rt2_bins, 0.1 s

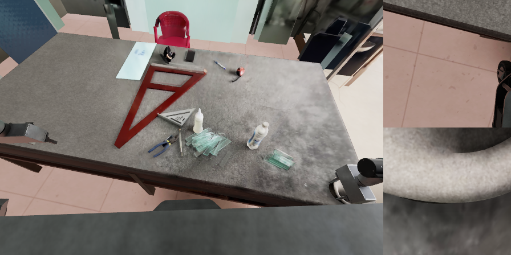R 251 -721 24, -1 -4 -100, -100 6 1, 71. L 415 562 266, 24 0 -97, 0 -100 0, 78. Base. Camera 84 -4 849, 55 -3 -83, -3 -100 2

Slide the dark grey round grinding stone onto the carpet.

0 128 124 128 128 128 128 27 128 128 128 128 128 128 1 128 128 128
